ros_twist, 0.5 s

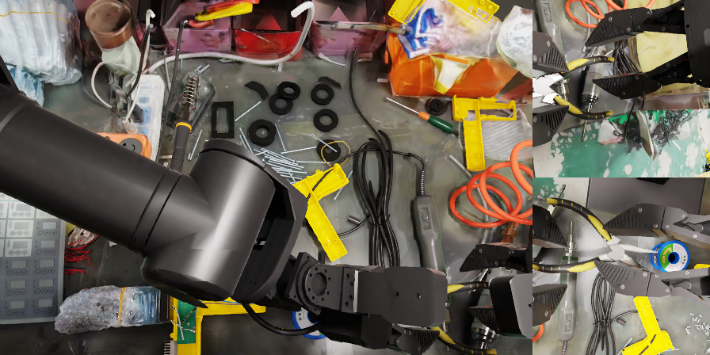R 242 -241 171, 6 20 -98, 98 16 10, 43. L 211 -177 162, 3 -72 -69, -99 7 -11, 39. Camera 161 22 749, 35 2 -94, 5 -100 0

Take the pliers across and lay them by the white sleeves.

right_twist: {linear: {x: -0.002, y: -0.002, z: 0.018}, angular: {x: 0.00, y: 0.00, z: 0.00}}
right_gripper: {position: 0.044}
left_twist: {linear: {x: 0.000, y: 0.000, z: 0.000}, angular: {x: 0.00, y: 0.00, z: 0.00}}
left_gripper: {position: 0.000}
